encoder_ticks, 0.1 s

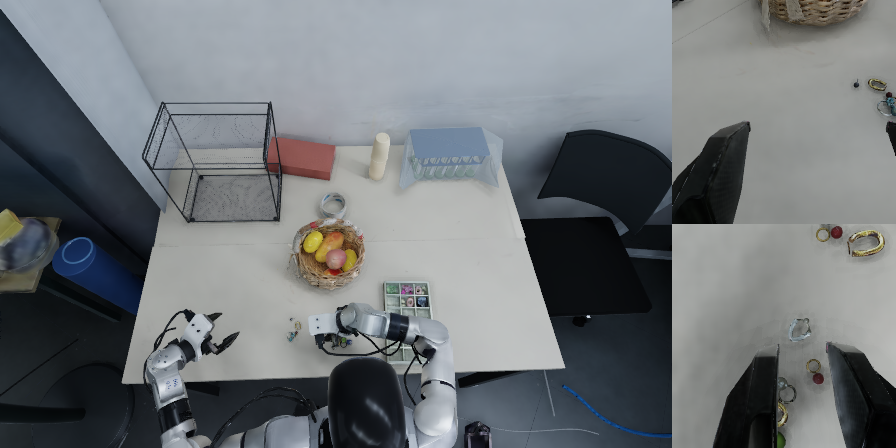R joints -78 -27 65 -4 41 59 35, 235 65 43, -6 50 -86, 100 9 -2, 21. L joints 12 75 30 13 -48 12 -71, 249 303 144, 61 -61 -50, -70 -71 1, 63. Camera 23 56 1056, 48 -3 -88, -4 -100 1
1163,1738,2784,2005,2510,2715,2445,21,2189,2905,2386,2200,1496,2180,1243,63

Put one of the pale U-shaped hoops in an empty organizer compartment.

1173,1774,2804,2051,2488,2694,2434,20,2189,2905,2386,2200,1496,2180,1243,64
